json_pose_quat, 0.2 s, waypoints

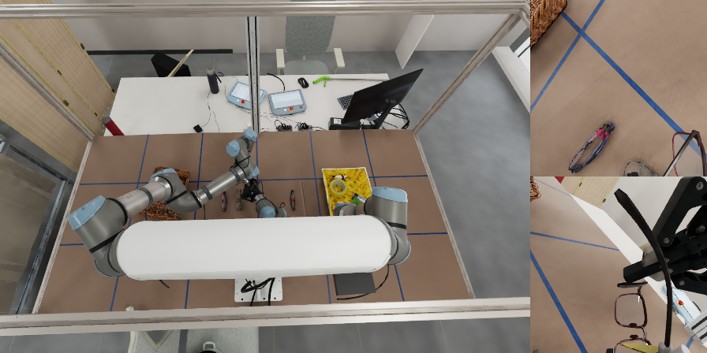R 547 56 106, 85 39 -35, 53 -59 62, 40. L 578 123 149, -31 34 -89, 60 -66 -46, 0. Camera -163 -16 1585, 45 -3 -89, -4 -100 1
{"right": {"position": [0.547, 0.056, 0.106], "rotation": [0.081, 0.690, 0.447, 0.564], "gripper": 0.040}, "left": {"position": [0.578, 0.123, 0.149], "rotation": [0.220, -0.907, -0.350, 0.084], "gripper": 0.000}}

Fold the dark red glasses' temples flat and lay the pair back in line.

{"right": {"gripper": 0.000}, "left": {"position": [0.574, 0.081, 0.117], "rotation": [0.234, -0.904, -0.345, 0.089]}}
